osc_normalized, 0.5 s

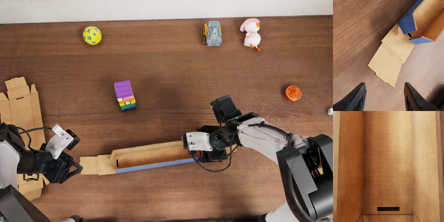R 243 -77 14, -6 50 -86, 99 12 0, 61. L 197 287 84, 10 -50 -86, -61 -72 34, 45. Camera 33 30 896, 37 -1 -93, -3 -100 0

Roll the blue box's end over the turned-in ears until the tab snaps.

[0.000, 0.000, 0.000, 0.000, 0.000, 0.000, -0.16, -0.021, 0.116, -0.160, -0.047, 0.403, 0.732, 0.09]
